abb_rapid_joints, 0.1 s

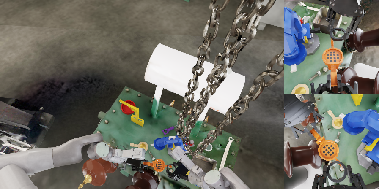R joints 91 50 -111 -110 76 31 15, 378 -46 138, 13 60 -79, 95 -30 -8, 45. L joints -41 69 67 -120 -50 26 -21, 350 79 114, 28 -72 -63, -94 -35 -1, 14. Camera 149 0 1107, 47 22 -86, 43 -90 0
T_ROB_R: MoveAbsJ [91.1,50.4,-111.5,-110.0,75.9,31.3,14.7], vmax, fine, tool0;
T_ROB_R: g_MoveTo 44.7;
T_ROB_L: MoveAbsJ [-40.9,68.6,66.9,-120.2,-49.8,26.0,-20.6], vmax, fine, tool0;
T_ROB_L: g_MoveTo 13.8;

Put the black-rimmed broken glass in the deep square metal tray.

T_ROB_R: MoveAbsJ [92.3,54.7,-112.0,-111.5,78.0,34.9,12.9], vmax, fine, tool0;
T_ROB_R: g_MoveTo 0.0;
T_ROB_L: MoveAbsJ [-39.1,72.0,67.1,-117.6,-49.8,20.0,-21.9], vmax, fine, tool0;
T_ROB_L: g_MoveTo 0.0;
